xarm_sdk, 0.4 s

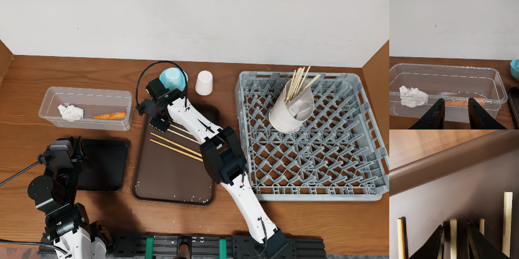R 432 117 17, 12 30 -95, 92 -40 -1, 18. L 271 323 217, 99 6 -9, 6 -100 0, 19. Camera 8 -4 869, 43 -2 -90, 2 -100 3
right.set_servo_cartesian([431.5, 117.3, 17.4, -179.5, -18.7, 66.5])
right.set_gripper_position(164)
left.set_servo_cartesian([271.3, 323.2, 217.1, -179.6, -84.8, 3.3])
left.set_gripper_position(180)

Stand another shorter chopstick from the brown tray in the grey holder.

right.set_servo_cartesian([428.5, 116.7, 9.6, -178.8, -18.3, 66.8])
right.set_gripper_position(0)
left.set_servo_cartesian([271.3, 323.0, 216.9, -179.5, -84.8, 3.1])
left.set_gripper_position(181)
